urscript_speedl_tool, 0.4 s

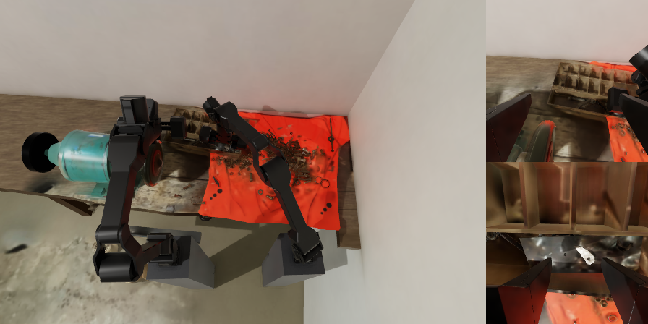R -71 880 550, -7 99 11, 98 9 -18, 50. L -252 633 484, -1 62 78, 100 1 0, 86. Camera 924, 1 88 48, 100 -1 0

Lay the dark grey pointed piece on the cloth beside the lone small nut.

speedl(in_tool([-0.024, -0.008, -0.093, 0.00, 0.00, 0.00]), a=5) # right
rq_move(105) # right
speedl(in_tool([0.000, 0.000, 0.000, 0.00, 0.00, 0.00]), a=5) # left
rq_move(0) # left
